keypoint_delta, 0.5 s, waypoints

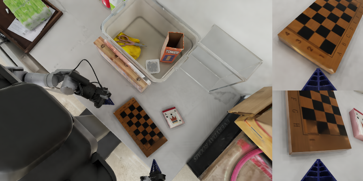R 104 957 -289, -5 56 83, 76 -52 39, 0. L -142 935 44, 69 61 -39, -32 -22 -92, 0. Camera 1019, 0 99 13, 100 0 0

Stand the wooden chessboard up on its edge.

R500500500500500500500500500 L495519488502498500501499500
